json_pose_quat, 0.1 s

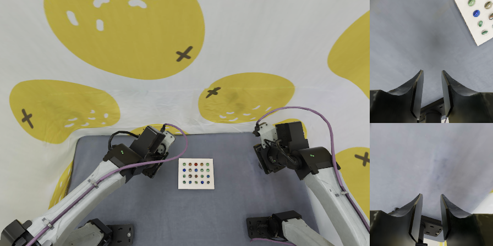R 214 -278 130, 32 13 -94, 40 -92 1, 30. L 223 132 119, 25 -20 -95, -63 -78 0, 30. Camera 66 26 851, 41 -3 -91, -5 -100 1
{"right": {"position": [0.214, -0.278, 0.130], "rotation": [0.032, -0.964, -0.200, -0.172], "gripper": 0.030}, "left": {"position": [0.223, 0.132, 0.119], "rotation": [0.056, 0.930, -0.329, 0.154], "gripper": 0.030}}

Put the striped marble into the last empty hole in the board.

{"done": true}
